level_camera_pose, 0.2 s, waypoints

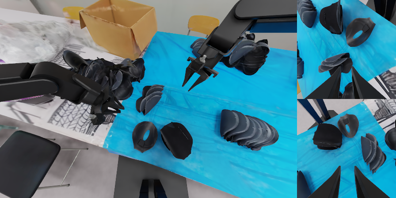R 150 306 230, -40 85 -34, -68 -2 73, 26. L -114 373 166, 62 78 -7, -73 53 -43, 20. Base. Camera 569, 0 87 50, 100 0 0
R537576308460585466432498573026 L471593291562578493427553457020 B500500500

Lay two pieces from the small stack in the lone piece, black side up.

R537576308460585466432497573025 L469592293565576491429556458021
